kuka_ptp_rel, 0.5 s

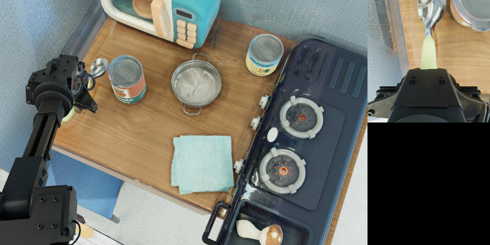R joints 30 7 24 13 51 24, 263 187 75, 0 20 -98, -4 -98 -20, 21. Camera 103 -118 771, 29 15 -94, 44 -90 0

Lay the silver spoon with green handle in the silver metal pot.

PTP_REL {A1 -6.68, A2 -6.18, A3 -6.79, A4 -0.08, A5 18.07, A6 -19.66}
GRIP(5.9)
